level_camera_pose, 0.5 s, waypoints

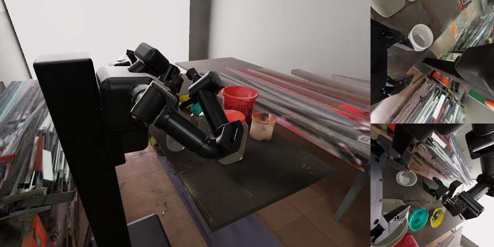R 17 480 1028, -39 71 59, 75 -12 65, 103. L -123 599 1132, -33 81 -48, -90 -12 41, 81. Camera 762, 1 50 87, 100 -1 0
R504620507461571559575488565103 L469650533467581452410488541081

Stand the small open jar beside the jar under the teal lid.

L473650523465575444410488542080
